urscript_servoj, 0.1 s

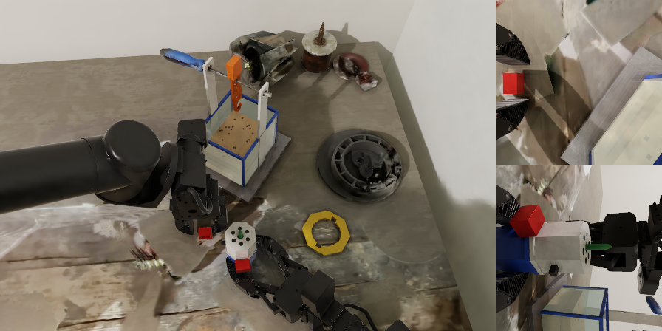R joints -2 -22 44 -97 -12 -2 13, 387 109 33, 53 83 -18, 84 -54 0, 53. L joints 92 133 70 -94 159 23 62, 431 193 23, 2 0 -100, 23 -97 0, 42. Camera 150 59 777, 50 8 -86, 15 -99 0
servoj([-0.0369, -0.3897, 0.7682, -1.6861, -0.2087, -0.0277, 0.2294]) # right
rq_move(127) # right
servoj([1.6131, 2.3292, 1.2173, -1.6472, 2.7801, 0.4085, 1.0907]) # left
rq_move(154) # left

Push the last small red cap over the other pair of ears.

servoj([-0.0369, -0.3901, 0.7695, -1.6861, -0.2087, -0.0286, 0.2282]) # right
rq_move(226) # right
servoj([1.6240, 2.3363, 1.2134, -1.6416, 2.7807, 0.4089, 1.0857]) # left
rq_move(152) # left
